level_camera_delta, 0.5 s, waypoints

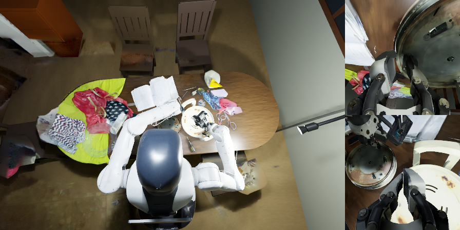R 179 1121 348, -70 40 60, 69 15 71, 0. L -31 1206 395, -21 97 10, 30 16 -94, 16. Camera 1324, 1 95 31, 100 -1 0

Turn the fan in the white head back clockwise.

R500500500500500500500 L500501500500500501520
